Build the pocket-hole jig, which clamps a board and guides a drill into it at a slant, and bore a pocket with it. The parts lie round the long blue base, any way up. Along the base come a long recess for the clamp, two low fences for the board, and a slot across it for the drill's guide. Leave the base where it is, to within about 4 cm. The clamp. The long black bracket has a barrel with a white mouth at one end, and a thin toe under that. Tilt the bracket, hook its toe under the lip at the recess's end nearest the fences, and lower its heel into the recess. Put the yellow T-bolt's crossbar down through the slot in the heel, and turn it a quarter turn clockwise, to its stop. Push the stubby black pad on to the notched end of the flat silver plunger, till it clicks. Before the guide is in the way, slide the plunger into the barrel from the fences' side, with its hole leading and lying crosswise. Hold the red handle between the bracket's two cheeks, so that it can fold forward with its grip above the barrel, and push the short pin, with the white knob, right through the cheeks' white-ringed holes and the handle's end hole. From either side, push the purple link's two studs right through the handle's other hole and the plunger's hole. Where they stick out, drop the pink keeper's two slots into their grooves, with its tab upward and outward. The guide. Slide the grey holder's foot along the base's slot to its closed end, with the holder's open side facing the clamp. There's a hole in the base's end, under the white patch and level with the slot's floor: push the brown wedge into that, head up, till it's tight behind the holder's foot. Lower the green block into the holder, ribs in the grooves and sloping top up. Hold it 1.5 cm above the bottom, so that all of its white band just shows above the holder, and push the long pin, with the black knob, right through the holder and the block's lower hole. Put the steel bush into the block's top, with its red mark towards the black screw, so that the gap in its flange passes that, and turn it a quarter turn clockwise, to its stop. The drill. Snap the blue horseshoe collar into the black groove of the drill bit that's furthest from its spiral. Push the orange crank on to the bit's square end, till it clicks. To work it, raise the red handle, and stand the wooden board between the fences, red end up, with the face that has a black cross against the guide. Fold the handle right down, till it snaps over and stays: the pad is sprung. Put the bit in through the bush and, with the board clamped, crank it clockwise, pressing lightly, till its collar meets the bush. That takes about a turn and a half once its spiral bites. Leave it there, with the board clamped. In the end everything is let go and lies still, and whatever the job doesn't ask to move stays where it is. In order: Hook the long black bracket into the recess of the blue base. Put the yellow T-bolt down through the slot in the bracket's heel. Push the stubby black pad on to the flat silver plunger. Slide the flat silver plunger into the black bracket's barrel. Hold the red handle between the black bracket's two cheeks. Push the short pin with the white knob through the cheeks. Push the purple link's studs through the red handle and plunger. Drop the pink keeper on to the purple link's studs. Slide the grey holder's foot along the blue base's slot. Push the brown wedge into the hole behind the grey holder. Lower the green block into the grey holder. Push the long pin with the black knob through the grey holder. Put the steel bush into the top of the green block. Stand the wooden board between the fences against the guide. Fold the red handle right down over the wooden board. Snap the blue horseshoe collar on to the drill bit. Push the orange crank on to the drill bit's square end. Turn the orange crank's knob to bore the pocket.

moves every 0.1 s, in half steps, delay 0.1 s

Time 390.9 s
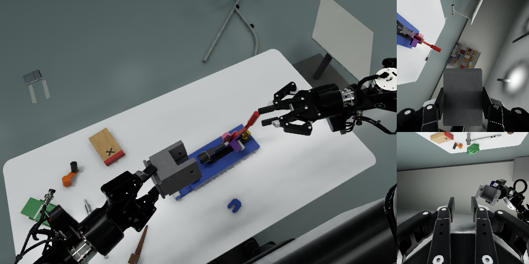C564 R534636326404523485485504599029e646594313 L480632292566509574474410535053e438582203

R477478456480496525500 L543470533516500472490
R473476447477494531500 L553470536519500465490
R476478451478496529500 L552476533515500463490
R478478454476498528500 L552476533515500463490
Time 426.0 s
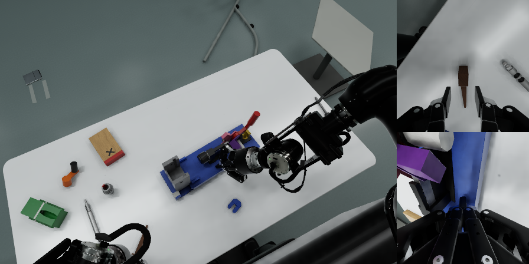C564 R514705322447583519453453575000e588608328 L452697254503599510405500532039e437581215

R504504500 L500504493e504492516
R504504500 L500502496e504490516
R504504500
R504504500
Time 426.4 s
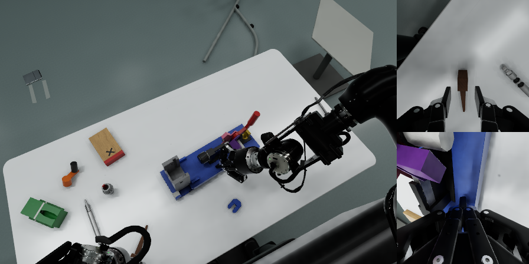C564 R514705322447583519453453575000e588608328 L452698253503600509405500531039e438581217

R504504500
R504504500
R504504500
R504504500
R504504500
R504504500
R504504500
R504504500
R504504500
R504504500 L502518501
R504504500 L501532503
R504504500 L501536498
R504504500 L501524498
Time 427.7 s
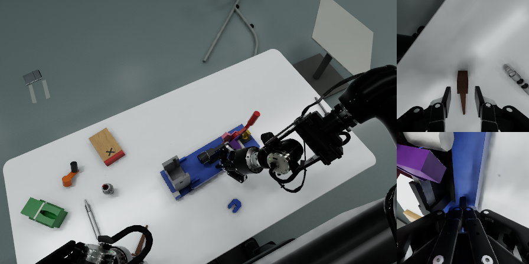C564 R514705322447583519453453575000e588608328 L452702254503599510405500531039e437583220

R504504500 L501520498
R504504500 L500518500
R504504500 L500518500
R504504500 L500516500
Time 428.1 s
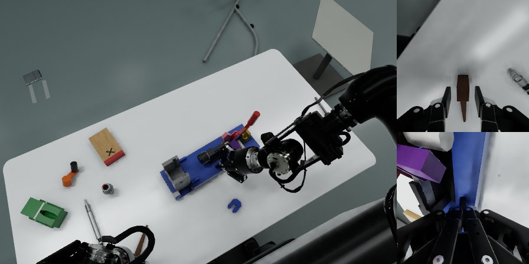C564 R514705322447583519453453575000e588608328 L453706254503599509405500531039e437585223

R504504500 L500516500
R504504500 L500516500
R504504500 L500512500
R504504500 L499506497
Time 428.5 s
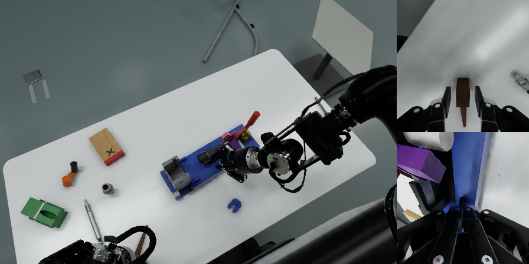C564 R514705322447583519453453575000e588608328 L453709254503600509405500531039e437587225

R504504500 L498504499
R504504500
R504504500
R504504500
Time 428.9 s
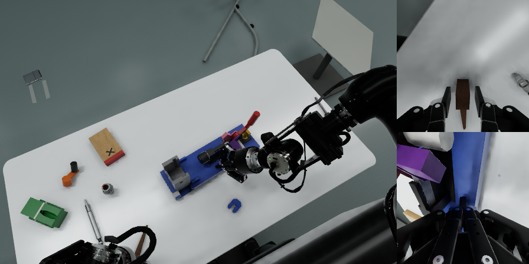C564 R514705322447583519453453575000e588608328 L453709254503600509405500531039e437588225

R504504500
R504504500
R504504500
R504504500
R504504500
R504504500
R504504500
R504504500
R504504500 L500500500499502502461
R504504500 L500500500499502502461
R504504500 L503498499500500500474
R504504500 L503498499500500500482
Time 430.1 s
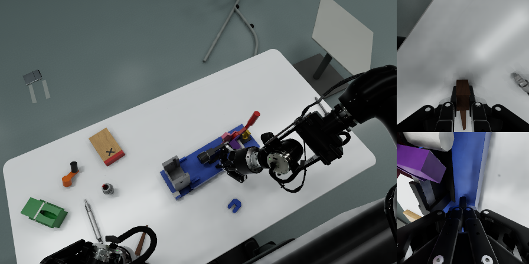C564 R514705322447583519453453575000e588608328 L453709254503600509405500532018e437588225

R504504500 L500498500500500500482
R504504500 L499500502500500500482
R504504500
R504504500
R504504500
R504504500
R504504500
R504504500
R504504500
R504504500
R504504500
R504504500
R504504500
R504504500
R504504500
R504504500 L500484500
R504504500 L500470500
R504504500 L499462502
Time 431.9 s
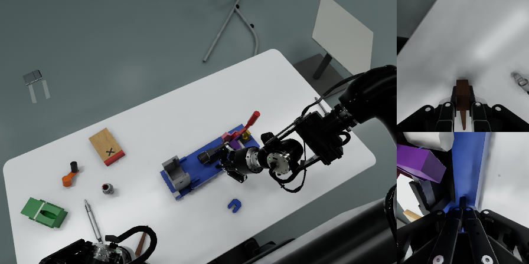C564 R514705322447583519453453575000e588608328 L453706253503600508405500532018e437586224

R504504500 L499460502
R504504500 L498476503
R504504500 L498490503
R504504500 L500498500
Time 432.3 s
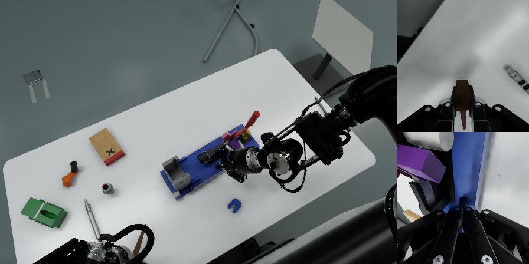C564 R514705322447583519453453575000e588608328 L453702254503600509405500531018e438582220

R504504500
R504504500
R504504500
R504504500
R504504500
R504504500
R504504500
R504504500
R504504500
R504504500
R504504500 L499476518500512500490
R504504500 L500452535500524500490
R504504500 L497460552502528501490
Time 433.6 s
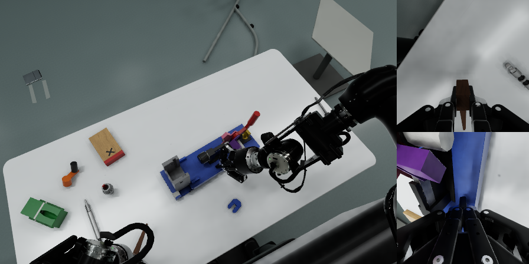C564 R514705322447583519453453575000e588608328 L453697256504600508408501540018e439581222

R504504500 L500480556502532501490
R504504500 L501496554502534501490e520486561
R504504500 L502502555502534501490e522490564
R504504500 L500508551499534502490
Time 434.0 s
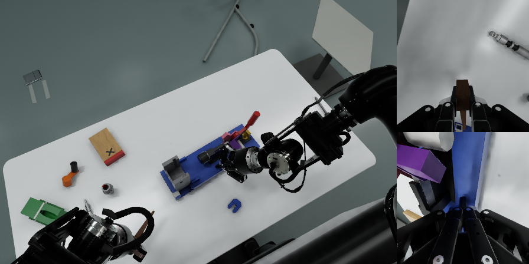C564 R514705322447583519453453575000e588608328 L453695267506600508420500560018e442578230

R504504500 L503514553499534502490
R504504500 L507522551500532500490
R504504500 L507526546500530500490
R504504500 L506520529498520499490
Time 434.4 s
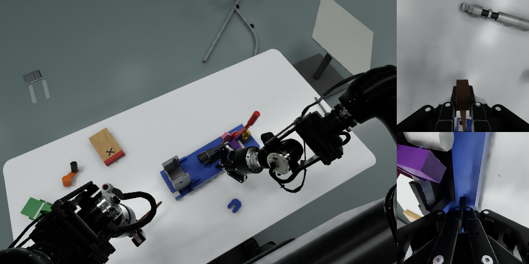C564 R514705322447583519453453575000e588608328 L454698277507600507436499577018e445580240

R504504500 L508522518498512499490
R504504500 L507526516500510500490
R504504500 L508524514500508500490
R504504500 L507520511500506500490
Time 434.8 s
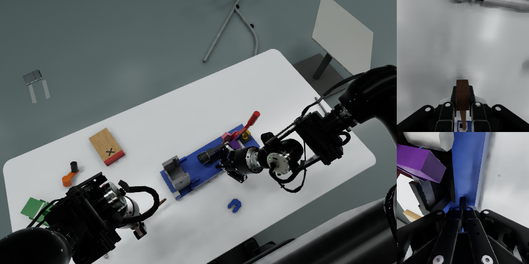C564 R514705322447583519453453575000e588608328 L455702281507600506442500581018e447583245

R504504500 L506516510500506500490
R504504500 L505514508499506497490
R504504500 L505514508
R504504500 L505514508500504500490
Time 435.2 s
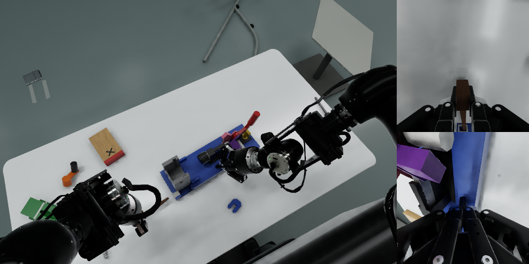C564 R514705322447583519453453575000e588608328 L455705283508600506445500583018e448586248

R504504500 L508514507
R504504500 L504508505
R504504500 L503504502
R504504500
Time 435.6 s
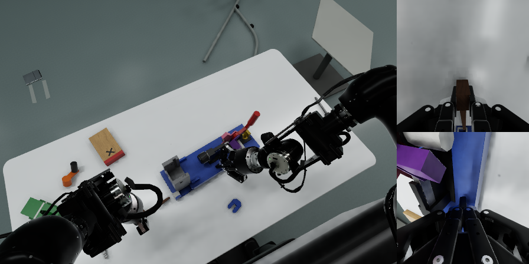C564 R514705322447583519453453575000e588608328 L456707284508600506446499584018e448587249

R504504500
R504504500
R504504500
R504504500
R504504500
R504504500
R504504500
R504504500
R504504500
R504504500
R504504500 L506500501
R504504500 L512500503
R504504500 L511500502
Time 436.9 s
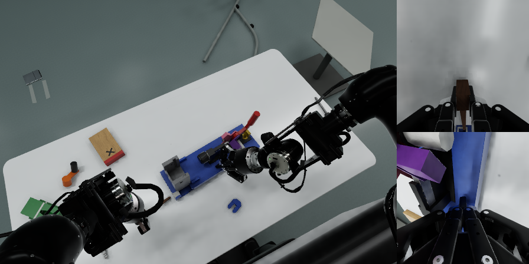C564 R514705322447583519453453575000e588608328 L457707284508600506446500584018e449588250

R504504500 L508500502
R504504500 L507500504
R504504500 L509500505
R504504500 L507500504
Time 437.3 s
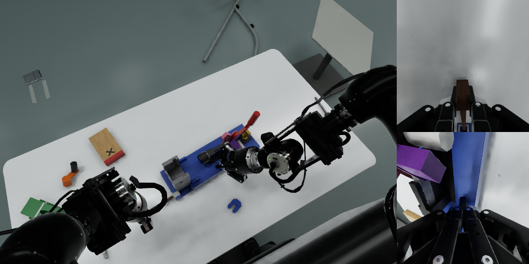C564 R514705322447583519453453575000e588608328 L459707285508600506446500584018e449588250

R504504500 L505500503
R504504500 L505500503
R504504500 L505500503
R504504500 L505500503
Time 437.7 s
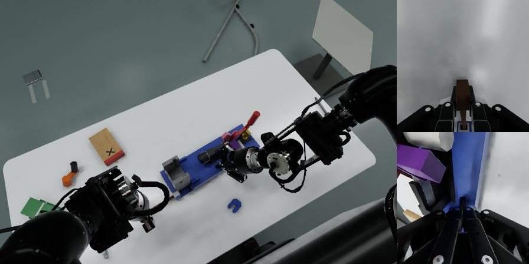C564 R514705322447583519453453575000e588608328 L460707285508600505446500584018e449588251

R504504500 L503498502
R504504500
R504504500
R504504500
R504504500
R504504500
R504504500
R504504500
R504504500
R504504500
R504504500
R504504500
R504504500
R504504500 L509502508
R504504500 L518502513
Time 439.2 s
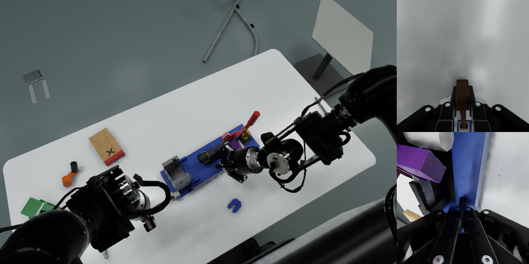C564 R514705322447583519453453575000e588608328 L461707286508600506446500584018e450588252

R504504500 L520502514
R504504500 L512502507
R504504500 L509502505
R504504500 L511502504
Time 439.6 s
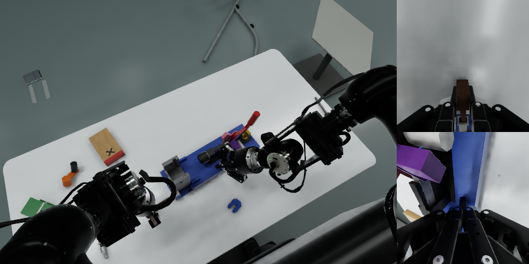C564 R514705322447583519453453575000e588608328 L464707288508599506446500584018e451588253

R504504500 L512502507
R504504500 L514502508
R504504500 L515502509
R504504500 L513502505
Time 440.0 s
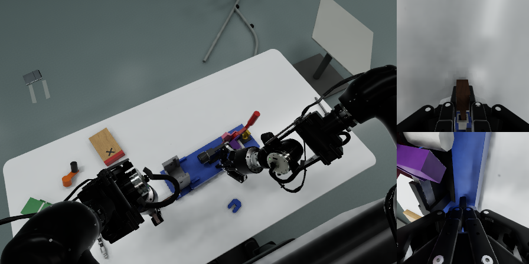C564 R514705322447583519453453575000e588608328 L465707289507600505446500584018e452589254

R504504500 L510502503
R504504500 L506502501
R504504500 L504500500
R504504500 L504500500
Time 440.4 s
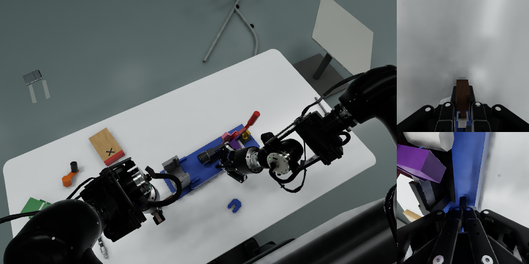C564 R514705322447583519453453575000e588608328 L466707290508600506446499584018e453589255

R504504500 L504502500
R504504500
R504504500
R504504500
R504504500
R504504500
R504504500
R504504500
R504504500
R504504500 L512500507
R504504500 L523500516
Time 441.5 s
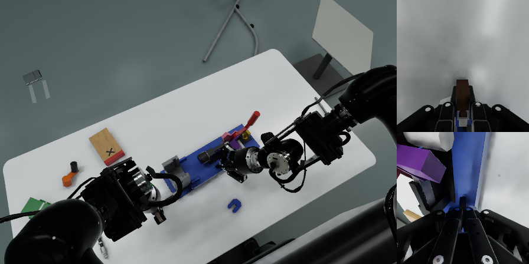C564 R514705322447583519453453575000e588608328 L467707290508600505446500584018e453589255

R504504500 L521500515
R504504500 L515500514
R504504500 L515500514
R504504500 L514500511
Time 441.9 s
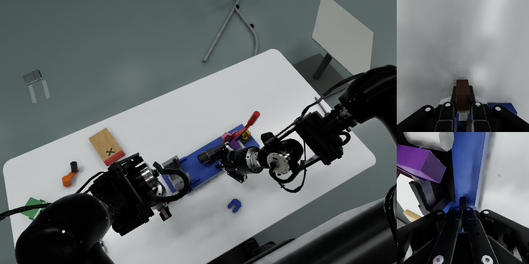C564 R514705322447583519453453575000e588608328 L471707293508600505446500584018e455590257

R504504500 L513500510
R504504500 L514500511
R504504500 L516500512
R504504500 L521500515
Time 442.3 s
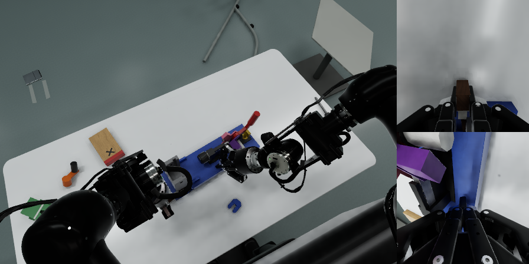C564 R514705322447583519453453575000e588608328 L471707293506600504445500584018e456590258

R504504500 L527500518
R504504500 L530500520505504496490
R504504500 L533500522506504494490
R504504500 L533498522506504494490
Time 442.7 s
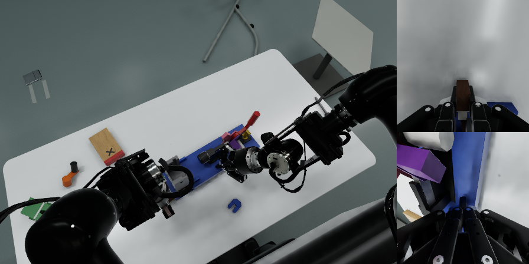C564 R514705322447583519453453575000e588608328 L472707293505600503445500584018e457590259

R504504500 L533498522506504494490
R504504500 L533498522506504494490
R504504500 L532498521507504492490
R504504500 L511500509
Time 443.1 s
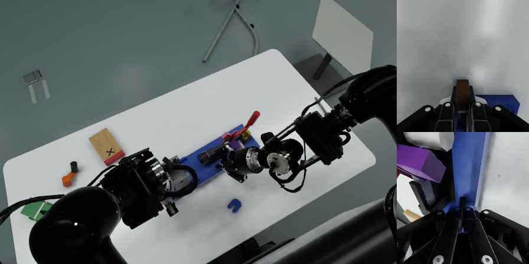C564 R514705322447583519453453574000e588608328 L475707295507600505446499584018e457591260

R504504500 L508498507
R503504499 L509498505
R503504499 L509498505
R504504500 L506498506
R504504500 L506498506
R504504500 L509498505
R503504499 L509498505
R503504499 L506498506
R504504500 L506498506
R504504500 L507498504
R504504500 L506498506501500498514
R504504500 L506498506501500498510
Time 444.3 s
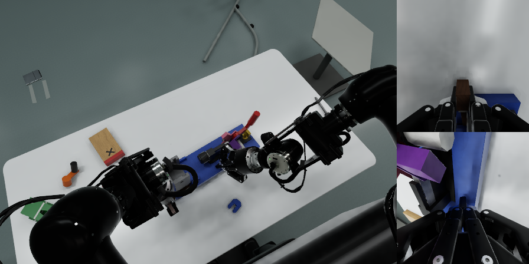C564 R514705322447583519453453574000e588608328 L475707296508600506446499584019e457591260

R504504500 L506498506501500498508
R504504500
R504504500
R504504500
R504504500 L497482498
R504504500 L495462497
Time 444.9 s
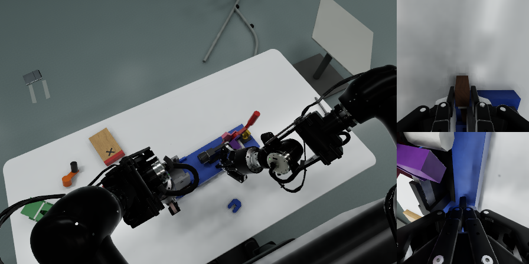C564 R514705322447583519453453574000e588608328 L476706296509599506447500584027e457589259

R504504500 L496452500
R504504500 L496450500
R504504500 L465450496502510508500
R504504500 L435450496505518515500
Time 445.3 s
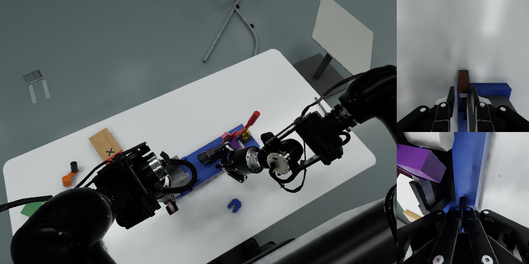C564 R514705322447583519453453574000e588608328 L473697295507600506449499586027e456583256

R504504500 L422468494506520517540
R504504500 L425484493504520516540
R504504500 L433492491504518514540
R504504500 L432494492502516515521
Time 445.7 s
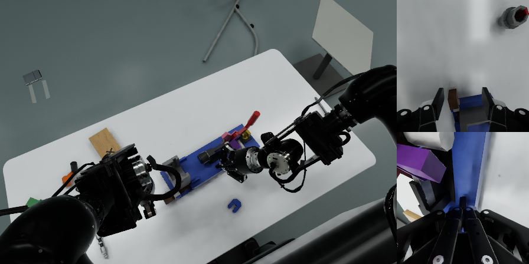C564 R514705322447583519453453574000e588608328 L458692294496600509463490592070e455577252

R504504500 L429496490501518517510
R504504500 L432498492501518514500
R504504500 L432498492501518514500
R504504500 L428498492501518517500
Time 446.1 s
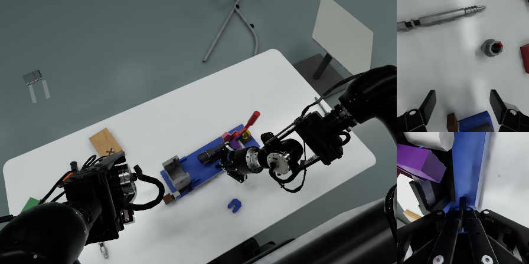C564 R514705322447583519453453574000e588608328 L444692292486598510477486596079e454576250

R504504500 L432498492501516517500
R504504500 L432498492500516516500
R504504500 L431500491498518515500
R504504500 L432500490498518515500
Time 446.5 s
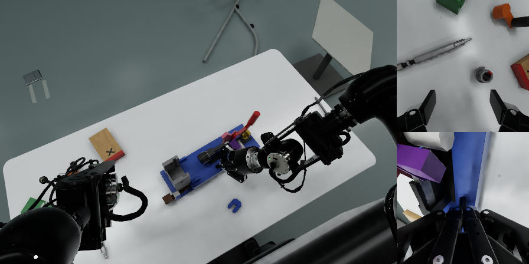C564 R514705322447583519453453574000e588608328 L430692290476596513492484598079e453576249

R504504500 L433502488498516515500
R504504500 L430502489497516517500
R504504500 L433502488497516517500
R504504500 L433504488497516517500
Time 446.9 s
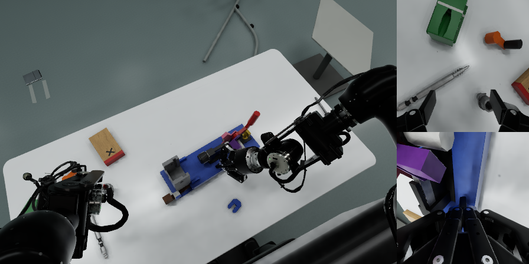C564 R514705322447583519453453574000e588608328 L416692289466593515507486599079e452578249

R504504500 L428504488494518518500
R504504500 L431504487495516516500
R504504500 L433506488495516516500
R504504500 L431508487493516517500
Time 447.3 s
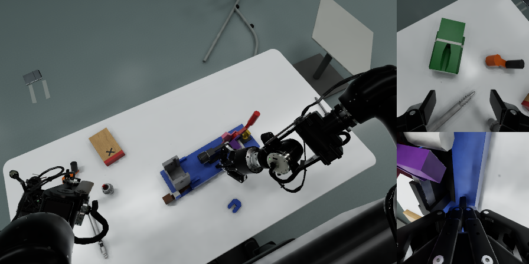C564 R514705322447583519453453574000e588608328 L401692287457588518521490597079e450581249

R504504500 L435508487493514517500
R504504500 L460506493497508510500e490520494
R504504500 L470510496497506505500e488520493
R504504500 L468512499499506506500
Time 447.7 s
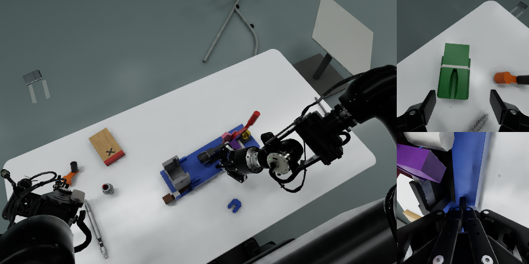C564 R514705322447583519453453574000e588608328 L391693286451585518528496596079e449586249

R504504500 L470514496497504505500
R504504500 L477512496497504505500
R504504500 L480510498497504505500
R504504500 L485508498
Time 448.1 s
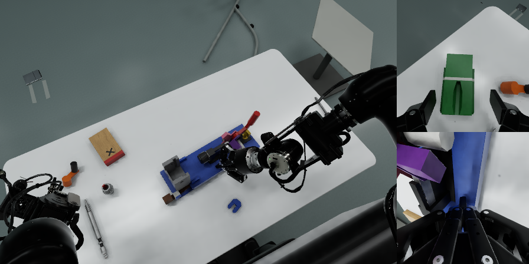C564 R514705322447583519453453574000e588608328 L386695285448583519531498595079e448590249

R504504500 L487508499499504502500
R504504500 L487506499498504503500
R504504500 L486508496
R504504500 L489506498499502502500
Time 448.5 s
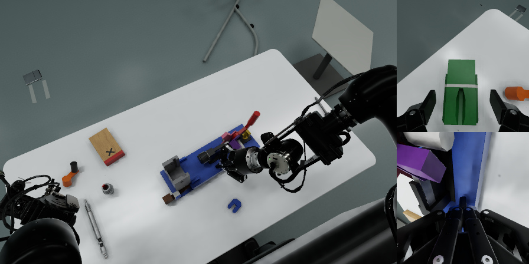C564 R514705322447583519453453574000e588608328 L383696285447583519533500595079e448592249

R504504500 L494504499
R504504500
R504504500
R504504500
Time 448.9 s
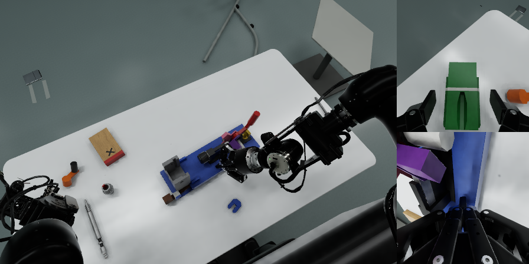C564 R514705322447583519453453574000e588608328 L382697285447583519533500594079e447594249

R504504500
R504504500
R504504500
R504504500
R504504500
R504504500
R504504500
R504504500
R504504500
R504504500 L492516505500504500500
R504504500 L484528507
R504504500 L485532505498504499500
R504504500 L490522506
R504504500 L492516505
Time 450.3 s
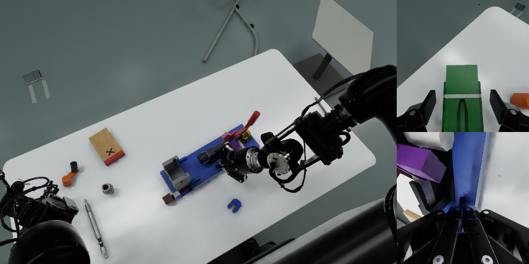C564 R514705322447583519453453574000e588608328 L379701286448583520536500593079e447600250

R504504500 L492514505
R504504500 L493516503
R504504500 L493514503
R504504500 L493514503
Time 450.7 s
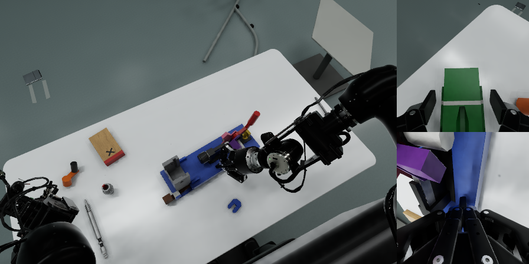C564 R514705322447583519453453574000e588608328 L377704287448583520536500593079e447604250

R504504500 L493514503
R504504500 L496512502
R504504500 L499506502
R504504500
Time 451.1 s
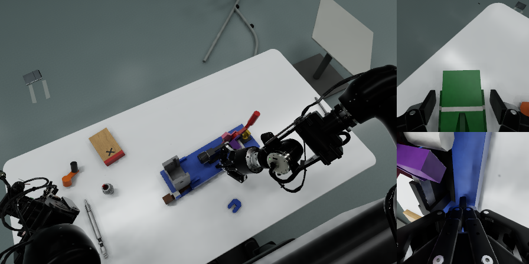C564 R514705322447583519453453574000e588608328 L376706288448583520536500593079e447607249

R504504500
R504504500
R504504500
R504504500
R504504500
R504504500
R504504500
R504504500
R504504500
R504504500
R504504500
R504504500 L500500500500500500460
R504504500 L500500500500500500460
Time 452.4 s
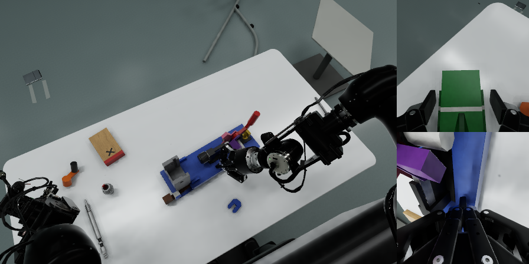C564 R514705322447583519453453574000e588608328 L376706288448583520536500593069e448607249

R504504500 L500500500500500500460
R504504500 L500500500500500500460
R504504500 L500500500500500500460
R504504500 L500500500500500500460
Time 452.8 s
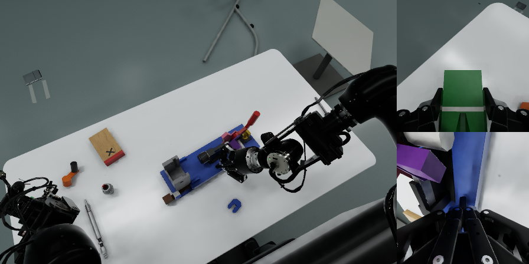C564 R514705322447583519453453574000e588608328 L376706288448583520536500593061e447606249

R504504500
R504504500
R504504500
R504504500
R504504500
R504504500
R504504500
R504504500
R504504500
R504504500
R504504500
R504504500
R504504500
R504504500 L500470500
R504504500 L500440500
R504504500 L492446505
R504504500 L491474507
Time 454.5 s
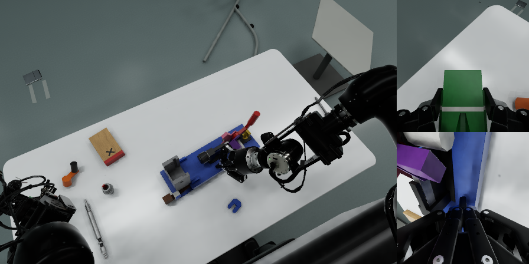C564 R514705322447583519453453574000e588608328 L377699288448583520536500593061e447601249

R504504500 L497496501
R504504500 L496496500
R504504500 L496496500
R504504500 L496496500
R504504500 L496496500
R504504500 L497496501
